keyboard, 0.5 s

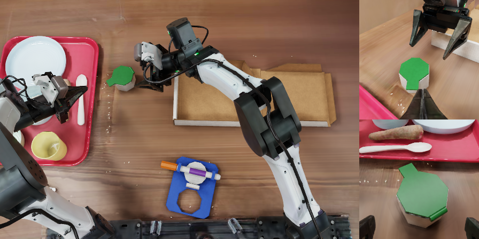R -122 831 393, -87 49 -2, -2 0 100, 79. L -261 774 315, 78 30 55, 57 0 -82, 0. Camera 905, -1 96 29, 100 1 0

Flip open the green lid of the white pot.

R> a24 f18 s3 e12 x1 L> a1
